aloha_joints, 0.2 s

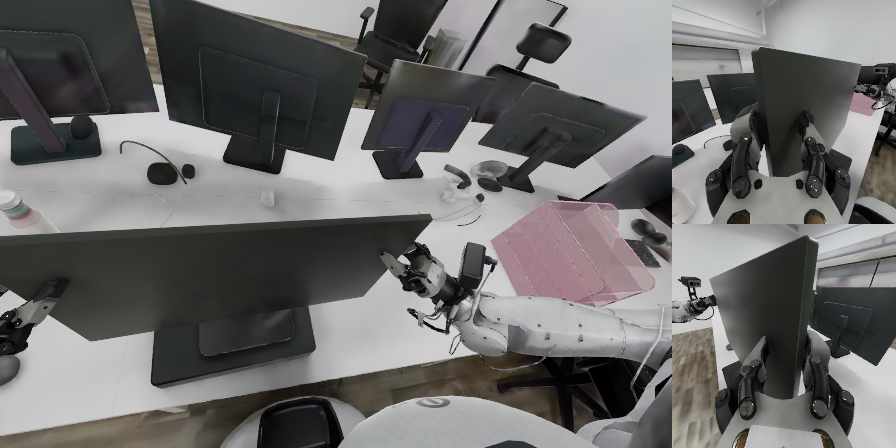R joints -155 23 130 -134 -14 14 -42, 369 -57 398, 57 78 25, 81 -59 0, 44. L joints 149 -32 -140 -104 39 -51 47, 332 419 424, 70 -65 30, -68 -73 0, 44. Camera 151 197 807, 52 -31 -80, -17 -95 26
[2.609, -0.558, -2.448, -1.807, 0.676, -0.897, 0.815, 0.37, -2.712, 0.398, 2.272, -2.344, -0.248, 0.244, -0.737, 0.37]

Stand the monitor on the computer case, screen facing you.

[2.613, -0.552, -2.441, -1.814, 0.687, -0.889, 0.805, 0.10, -2.713, 0.405, 2.263, -2.342, -0.252, 0.244, -0.721, 0.20]
